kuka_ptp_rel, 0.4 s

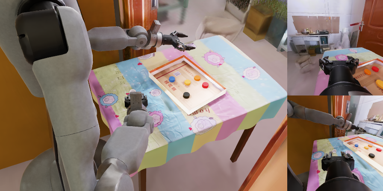R joints -69 45 -25 102 14 0 -16, 272 35 60, 32 83 -45, 94 -35 2, 45. L joints 64 -80 -29 -75 -7 5 9, 662 215 102, 95 -16 -27, -17 -99 0, 102. Camera -13 -680 896, 28 61 -74, 91 -41 0

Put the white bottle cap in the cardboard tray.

R: PTP_REL {A1 -0.11, A2 1.79, A3 -0.75, A4 -2.87, A5 -0.98, A6 1.66, A7 0.08}
R: GRIP(45.9)
